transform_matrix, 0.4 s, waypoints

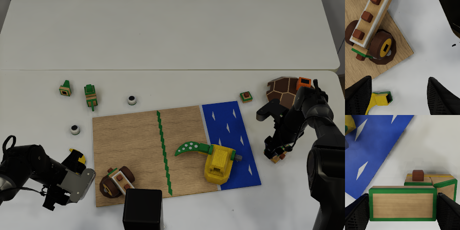R 380 -285 75, 0 18 -98, 72 -69 -12, 63. L 199 222 133, 19 -29 -94, -88 38 -29, 55. Camera -239 -34 1082, 58 3 -82, 6 -100 0
right matrix: 0.696 0.718 0.004 0.380 0.706 -0.685 0.178 -0.285 0.130 -0.121 -0.984 0.075; gripper: 0.063
left matrix: -0.439 -0.879 0.187 0.199 -0.880 0.378 -0.289 0.222 0.183 -0.291 -0.939 0.133; gripper: 0.055

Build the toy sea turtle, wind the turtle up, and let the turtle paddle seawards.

right matrix: 0.672 0.727 0.141 0.373 0.703 -0.687 0.185 -0.285 0.231 -0.026 -0.973 0.070; gripper: 0.022
left matrix: -0.439 -0.879 0.188 0.199 -0.880 0.378 -0.289 0.222 0.183 -0.292 -0.939 0.133; gripper: 0.056
